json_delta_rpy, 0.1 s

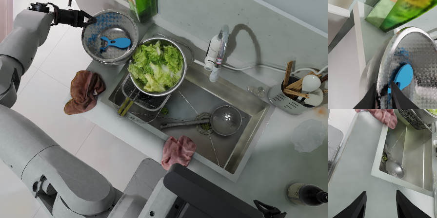R 209 -245 148, 31 71 -63, 79 17 59, 37. L 549 670 112, 56 -61 -55, -16 -74 65, 19. Camera 142 88 1202, 20 11 -97, 50 -87 0

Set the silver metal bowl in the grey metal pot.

{"left": {"position": {"x": 0.6, "y": -0.2, "z": 0.0}, "grip": 0.33}}
